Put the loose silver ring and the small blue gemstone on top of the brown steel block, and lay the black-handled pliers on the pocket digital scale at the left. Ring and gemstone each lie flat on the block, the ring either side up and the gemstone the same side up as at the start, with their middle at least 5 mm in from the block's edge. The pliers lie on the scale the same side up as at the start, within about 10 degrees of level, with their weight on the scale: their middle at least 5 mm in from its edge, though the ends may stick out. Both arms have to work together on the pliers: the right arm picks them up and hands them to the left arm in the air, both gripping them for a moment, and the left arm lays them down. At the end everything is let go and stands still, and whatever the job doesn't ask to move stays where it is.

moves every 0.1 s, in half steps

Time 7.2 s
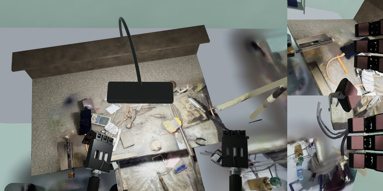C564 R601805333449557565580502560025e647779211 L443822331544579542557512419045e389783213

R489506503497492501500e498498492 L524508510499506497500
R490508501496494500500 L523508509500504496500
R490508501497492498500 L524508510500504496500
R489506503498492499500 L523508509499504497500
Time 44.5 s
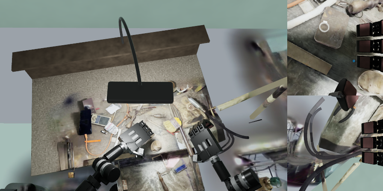C564 R582841348449580530537489592063e638784224 L498849343576558470497457410050e408787251

L512502523513500494483
L510508522512500495485
L508510521511498497500
L509508519512498495500
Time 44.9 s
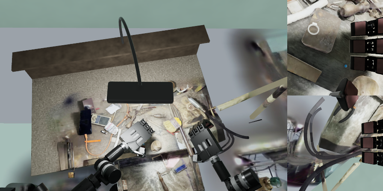C564 R582841348449580530537489592063e638784224 L501850348579557477497466406033e404787258

L506504510506500497500
L504504509505502499491
L507504516508500498491
L505506515508500498500
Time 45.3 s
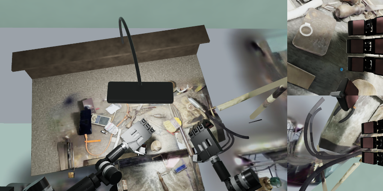C564 R582841348449580530537489592063e638784224 L502851351580556480496472404024e402786263

L507506511506500497500
L505506512507500500500
L506504510505500499500
L507504509505500499500
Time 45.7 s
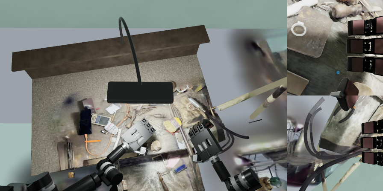C564 R582841348449580530537489592063e638784224 L503852353581556483496476403024e402786267

L503502506
L501504503
L502506504501500498500
L502506504504500498500
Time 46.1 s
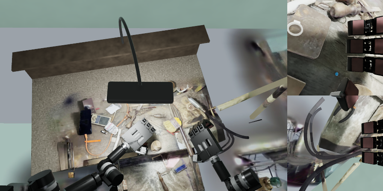C564 R582841348449580530537489592063e638784224 L504853354582555484496478403024e403785268

L502506504e518500492
L502506504e521502487
L501506503
L501504503503500499500
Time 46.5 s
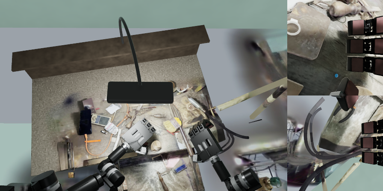C564 R582841348449580530537489592063e638784224 L504854355582555485495479402024e406785268

L501502503
L502504501
L503504502e521500487
L502502504503500499500e525500485
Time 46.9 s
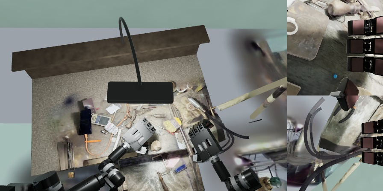C564 R582841348449580530537489592063e638784224 L505855356582555485495480402024e409785267

L499506502
L502506501
L503504502
L501502503501500498500
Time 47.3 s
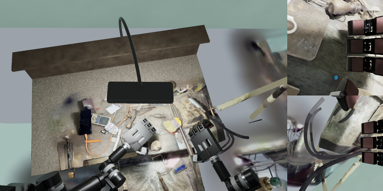C564 R582841348449580530537489592063e638784224 L505856356582555486495481402024e411785267

L501502503e523498488
L501504503503500499500e530498485
L500504500
hold
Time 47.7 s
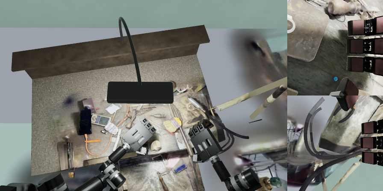C564 R582841348449580530537489592063e638784224 L505856356583554486495483402024e415784265

hold
hold
L500502500
L502504501
L502504501
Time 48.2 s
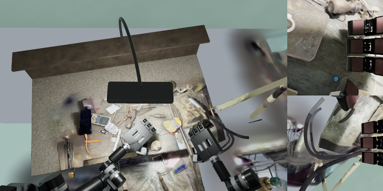C564 R582841348449580530537489592063e638784224 L505857356583554486495483402024e415784266

L500504500
L500504500
L502506501e516496496
L503506499e519496495
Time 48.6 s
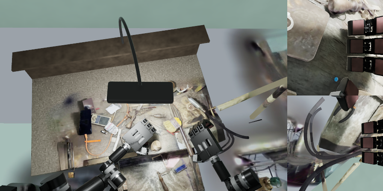C564 R582841348449580530537489592063e638784224 L505858356583554486495483402024e417783266

L501504498
L500504500
L500506500
L500506500
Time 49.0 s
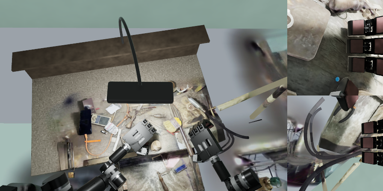C564 R582841348449580530537489592063e638784224 L505858356583554486495483402024e419783266

L500504500
hold
hold
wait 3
L501500498500500500489
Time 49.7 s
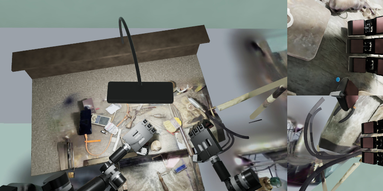C564 R582841348449580530537489592063e638784224 L506859356583554486495483402018e420783266

L504500498500500500489
L501502498500500500496
L500502500500500500495
L500502500500500500507
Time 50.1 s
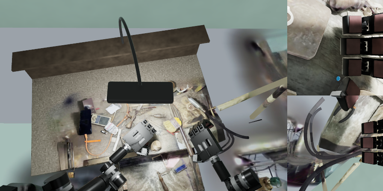C564 R582841348449580530537489592063e638784224 L506859356583554486495483402005e420783266

hold
hold
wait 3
L500504500
L500506500
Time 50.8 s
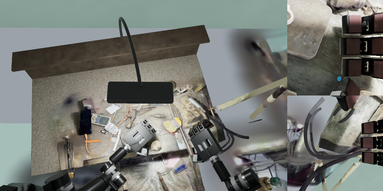C564 R582841348449580530537489592063e638784224 L506860356583554486495483402005e421782266

hold
L501502498
L499502497
L498500496
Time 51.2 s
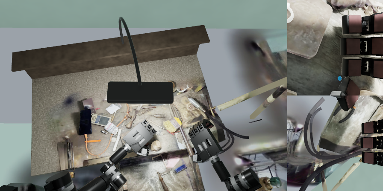C564 R582841348449580530537489592063e638784224 L506860356583554486495483402005e422782266

L496500495
Le504500493
Le504500493
L498500496
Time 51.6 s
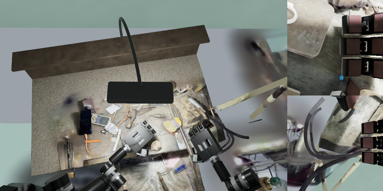C564 R582841348449580530537489592063e638784224 L505860355583554486495483402005e421783265

L496500495
hold
L499500497
L498500496
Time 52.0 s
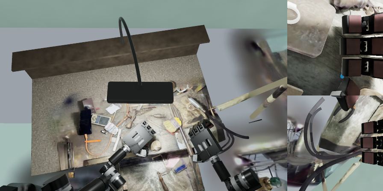C564 R582841348449580530537489592063e638784224 L505860354583554486495483402005e420783264

L498502496
L499500497
L498500499
hold
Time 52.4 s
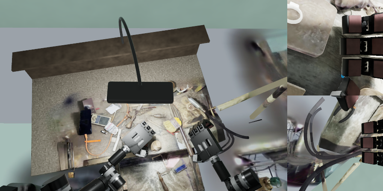C564 R582841348449580530537489592063e638784224 L504860354583554486495483402005e419783264

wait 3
L499500497
hold
L499500497
hold
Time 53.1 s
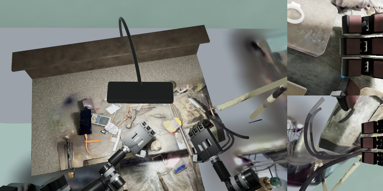C564 R582841348449580530537489592063e638784224 L504860354583554486495483402005e419784263

hold
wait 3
L499498497
hold
L498500496
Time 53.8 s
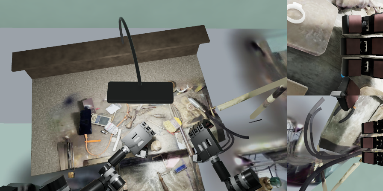C564 R582841348449580530537489592063e638784224 L504860353583554486495483402005e418784263

hold
hold
hold
hold
hold
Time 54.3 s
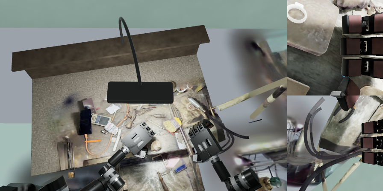C564 R582841348449580530537489592063e638784224 L504860353583554486495483402005e418784263

hold
hold
L498500499
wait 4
L502500501
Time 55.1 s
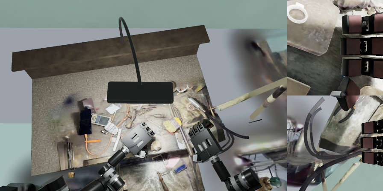C564 R582841348449580530537489592063e638784224 L504860353583554486495483402005e418784263

L502498504502500497500
L504498505
L504500505502500497500
hold
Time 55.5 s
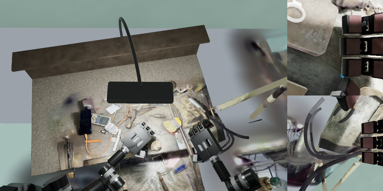C564 R582841348449580530537489592063e638784224 L504860353584552487495484401005e421783264

L502498504504500498500
L502498504506500494500
L503498502506500494500
L503500502
